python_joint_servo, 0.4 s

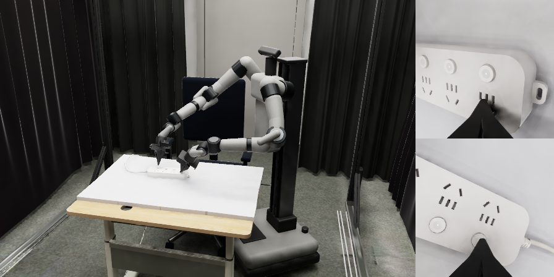R joints -46 10 -47 -58 -7 18 -47, 607 9 56, 27 46 -85, 96 -10 25, 0. L joints -15 41 -27 -104 -40 -9 -56, 512 103 42, 33 -45 -83, -75 41 -52, 0. Camera 934 1713 816, -31 -89 -34, -94 33 0
right.servo_j([-0.803, 0.175, -0.820, -1.008, -0.126, 0.323, -0.818])
right.gripper.move(0.000)
left.servo_j([-0.268, 0.707, -0.475, -1.823, -0.690, -0.158, -0.980])
left.gripper.move(0.000)

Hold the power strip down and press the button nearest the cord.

right.servo_j([-0.803, 0.149, -0.804, -0.971, -0.154, 0.292, -0.826])
left.servo_j([-0.272, 0.703, -0.479, -1.812, -0.687, -0.160, -0.995])
